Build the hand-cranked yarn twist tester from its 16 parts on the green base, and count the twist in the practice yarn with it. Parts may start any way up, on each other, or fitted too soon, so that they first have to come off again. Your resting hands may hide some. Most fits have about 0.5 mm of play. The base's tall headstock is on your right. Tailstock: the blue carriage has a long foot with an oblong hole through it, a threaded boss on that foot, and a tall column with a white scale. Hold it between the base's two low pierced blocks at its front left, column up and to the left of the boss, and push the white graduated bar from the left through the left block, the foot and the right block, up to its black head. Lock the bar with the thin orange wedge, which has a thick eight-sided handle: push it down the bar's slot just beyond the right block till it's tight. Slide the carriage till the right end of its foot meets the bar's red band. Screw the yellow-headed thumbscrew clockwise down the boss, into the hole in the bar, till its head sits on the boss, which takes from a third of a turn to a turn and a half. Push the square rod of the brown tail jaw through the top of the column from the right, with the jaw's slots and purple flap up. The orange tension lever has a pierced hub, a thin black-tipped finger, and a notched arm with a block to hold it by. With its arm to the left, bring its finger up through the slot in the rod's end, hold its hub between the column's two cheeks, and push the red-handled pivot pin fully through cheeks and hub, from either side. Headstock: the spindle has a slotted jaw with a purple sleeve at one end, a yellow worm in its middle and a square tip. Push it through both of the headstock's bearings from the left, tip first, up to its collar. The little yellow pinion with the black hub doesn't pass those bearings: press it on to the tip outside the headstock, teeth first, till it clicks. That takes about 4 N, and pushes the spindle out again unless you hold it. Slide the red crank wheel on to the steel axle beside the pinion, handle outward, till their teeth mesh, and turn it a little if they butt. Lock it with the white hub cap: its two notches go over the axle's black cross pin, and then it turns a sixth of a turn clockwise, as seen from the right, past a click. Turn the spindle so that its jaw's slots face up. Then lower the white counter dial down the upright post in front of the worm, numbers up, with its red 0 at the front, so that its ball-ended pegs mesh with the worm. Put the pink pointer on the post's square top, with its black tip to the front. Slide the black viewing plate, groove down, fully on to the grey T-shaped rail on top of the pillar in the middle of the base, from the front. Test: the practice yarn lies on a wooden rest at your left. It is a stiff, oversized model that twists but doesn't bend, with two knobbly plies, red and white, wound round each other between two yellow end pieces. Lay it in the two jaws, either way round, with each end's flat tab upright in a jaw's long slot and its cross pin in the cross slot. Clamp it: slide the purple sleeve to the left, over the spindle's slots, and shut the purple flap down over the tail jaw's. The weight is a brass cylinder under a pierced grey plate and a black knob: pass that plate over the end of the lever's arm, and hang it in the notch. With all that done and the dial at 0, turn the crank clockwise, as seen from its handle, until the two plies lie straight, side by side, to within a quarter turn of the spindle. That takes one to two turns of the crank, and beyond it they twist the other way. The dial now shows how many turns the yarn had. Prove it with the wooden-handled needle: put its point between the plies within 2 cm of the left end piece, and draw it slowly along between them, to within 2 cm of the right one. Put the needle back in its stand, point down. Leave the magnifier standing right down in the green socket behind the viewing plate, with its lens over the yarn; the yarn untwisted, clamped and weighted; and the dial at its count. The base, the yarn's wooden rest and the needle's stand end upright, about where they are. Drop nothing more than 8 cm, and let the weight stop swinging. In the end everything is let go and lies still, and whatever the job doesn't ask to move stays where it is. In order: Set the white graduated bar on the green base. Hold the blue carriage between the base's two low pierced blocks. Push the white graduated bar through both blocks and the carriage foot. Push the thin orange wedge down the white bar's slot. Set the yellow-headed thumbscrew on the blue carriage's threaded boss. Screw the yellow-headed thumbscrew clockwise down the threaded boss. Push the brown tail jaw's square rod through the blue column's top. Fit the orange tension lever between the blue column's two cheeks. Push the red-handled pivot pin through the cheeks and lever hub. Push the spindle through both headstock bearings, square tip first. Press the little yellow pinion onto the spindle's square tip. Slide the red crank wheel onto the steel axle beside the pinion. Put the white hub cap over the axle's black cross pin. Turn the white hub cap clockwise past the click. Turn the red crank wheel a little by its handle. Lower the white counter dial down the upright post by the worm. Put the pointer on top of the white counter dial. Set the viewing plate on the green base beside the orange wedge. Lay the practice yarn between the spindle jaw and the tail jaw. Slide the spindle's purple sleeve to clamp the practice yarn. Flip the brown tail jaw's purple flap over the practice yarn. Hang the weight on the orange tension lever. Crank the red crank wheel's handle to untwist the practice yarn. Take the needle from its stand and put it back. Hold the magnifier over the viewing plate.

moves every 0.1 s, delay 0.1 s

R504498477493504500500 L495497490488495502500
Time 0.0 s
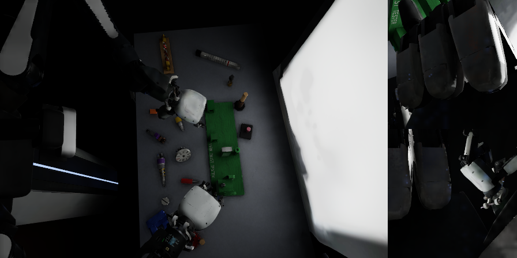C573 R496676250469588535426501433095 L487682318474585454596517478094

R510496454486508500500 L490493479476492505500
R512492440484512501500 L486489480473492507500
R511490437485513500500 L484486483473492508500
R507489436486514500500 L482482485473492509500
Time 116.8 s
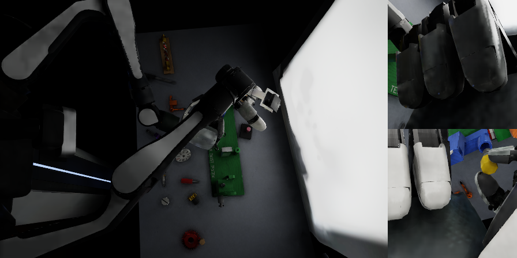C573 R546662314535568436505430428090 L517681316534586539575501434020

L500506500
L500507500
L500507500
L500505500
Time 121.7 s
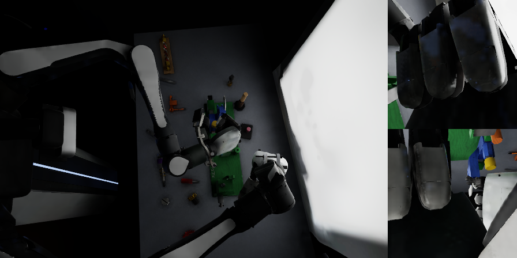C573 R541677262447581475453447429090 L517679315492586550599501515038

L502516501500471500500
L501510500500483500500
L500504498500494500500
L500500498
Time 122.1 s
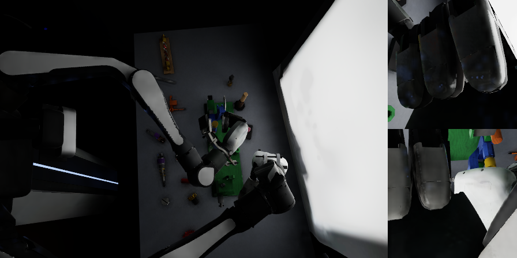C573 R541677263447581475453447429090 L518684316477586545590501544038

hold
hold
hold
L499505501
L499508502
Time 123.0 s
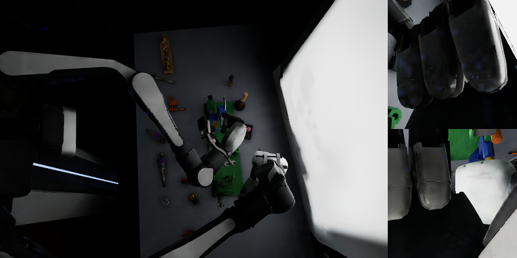C573 R541677263447581475453447429090 L517686316477586545590501544038

L500507500
L499508501
L499506501
L500503500
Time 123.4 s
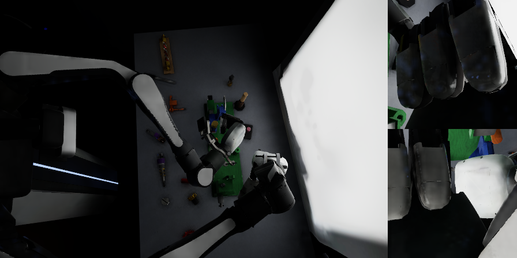C573 R541677263447581475453447429090 L517689317477586545590501545038

hold
hold
hold
L500501499500500500460
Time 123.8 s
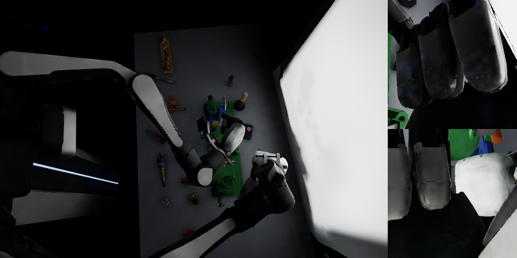C573 R541677263447581475453447429090 L517689317477586545590501545038

L500501499500500500460
L500500500500500500476
L500500500500500500486
L500500500500500500486
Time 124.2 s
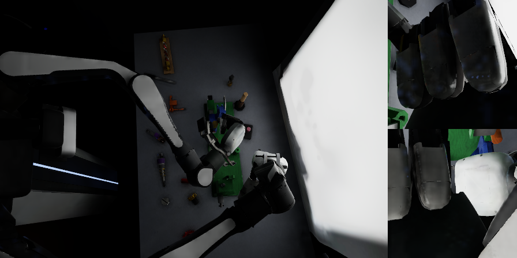C573 R541677263447581475453447429090 L517689316477586545590501544018

L500500500500500500486
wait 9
L500500501
hold
L500500501
hold
L500500501
hold
hold
hold
hold
L500500501500508500490
L500500500500517500490
L500501501500521500490
L500501501500521501490
L500500502500521501490
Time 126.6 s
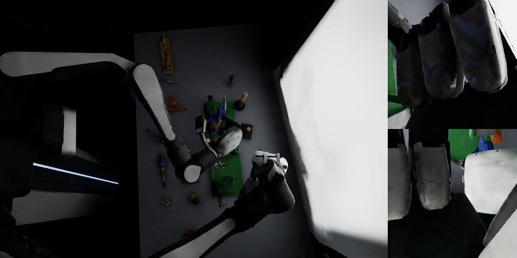C573 R541677263447581475453447429090 L517689316487586549597500525018

L500500502500521500490
L500501501500521500490
L500501501500521501488
L500502501499521501489
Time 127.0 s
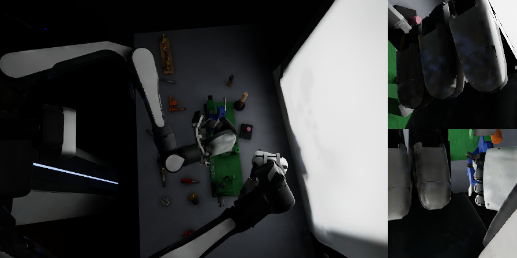C573 R541677263447581475453447429090 L516689317502585552600500497008

L503503498498523501500
L504502497499524501500
L503502497499523502500
L503502497499523501500
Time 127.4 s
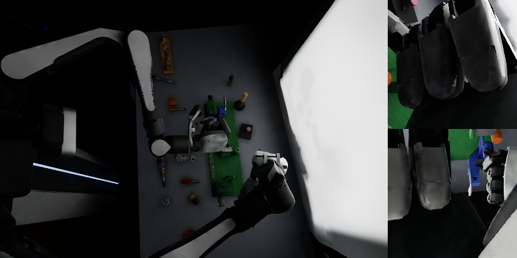C573 R541677263447581475453447429090 L516689318515585551596501470000

L503502497499523501500
L502502496499524501500
L501502497499523502500
L500502496500523502500
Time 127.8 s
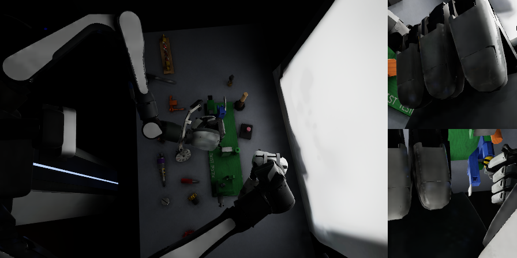C573 R541677263447581475453447429090 L517689318529585543583500445000

L499502495501523502500
L498502495502523501500
L498502496502523501500
L498502496502524501500
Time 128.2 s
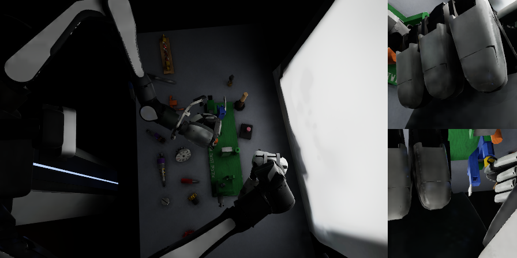C573 R541677263447581475453447429090 L517689318540585533565499424000

L498502497502523501500
L499501497504515501500
L499501497504506500500
L499502497
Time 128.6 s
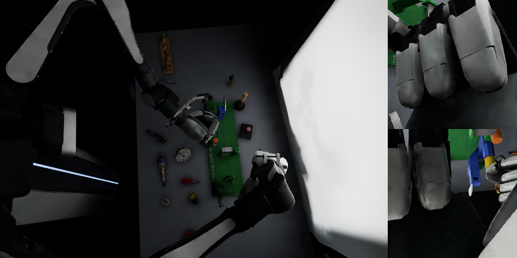C573 R541677263447581475453447429090 L517689318546585525545501411000

L499502497
L499502496
L499502496
L499502497
L499502497
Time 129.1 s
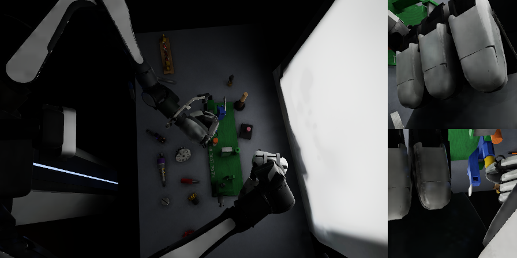C573 R541677263447581475453447429090 L517689317546585525545502411000

L498502497
L498501497500501501540
L499501497500501501540
L499501499500501501532
L500500503500500500519
L502497505500499498512
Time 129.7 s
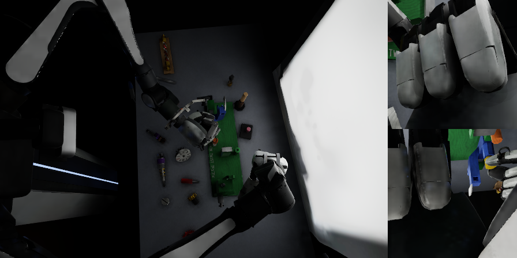C573 R541677263447581475453447429090 L516690315545586523543502410028

L503497504500499498508
L502498503500499499506
L501499502500500500505
hold
